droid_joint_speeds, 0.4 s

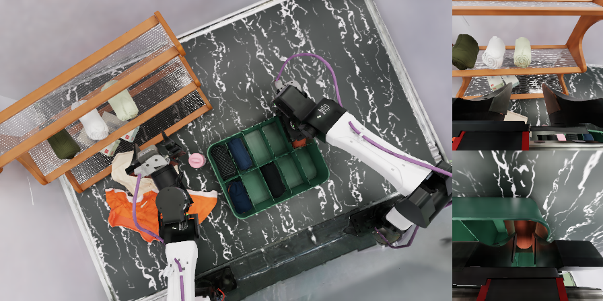R joints 26 118 93 -59 4 22, 349 -138 54, 13 -1 -99, 4 -100 2, 32. L joints -16 91 48 35 -23 -3, 470 247 193, 98 14 -11, 14 -99 0, 72. Camera 349 85 898, 3 -1 -100, -38 -92 0

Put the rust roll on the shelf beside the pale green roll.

[0.00, -0.30, -0.02, -0.01, 0.00, 0.00, 0.73, -0.21, -0.31, -0.32, 0.09, 0.05, 0.17, 0.16]
